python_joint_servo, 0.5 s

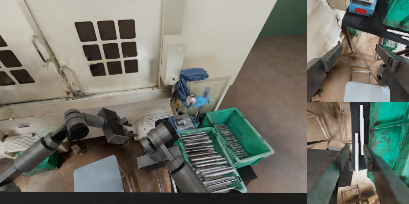R joints 124 -119 -121 -68 -24 114 21, 390 -78 95, 16 -28 -95, 16 -94 31, 25. L joints -107 -82 137 -106 -25 71 9, 546 90 143, 32 -56 -76, -87 -49 0, 60. Torso joints 666. Base. Camera 145 -1 773, 69 -1 -72, 0 -100 2
right.servo_j([2.171, -2.082, -2.107, -1.186, -0.419, 1.993, 0.368])
right.gripper.move(0.025)
left.servo_j([-1.874, -1.431, 2.393, -1.844, -0.440, 1.241, 0.151])
left.gripper.move(0.060)
torso.move(0.666)
base.move(0.000, 0.000, 0.000)

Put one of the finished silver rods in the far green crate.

right.servo_j([2.090, -2.041, -2.185, -1.164, -0.384, 2.016, 0.438])
right.gripper.move(0.020)
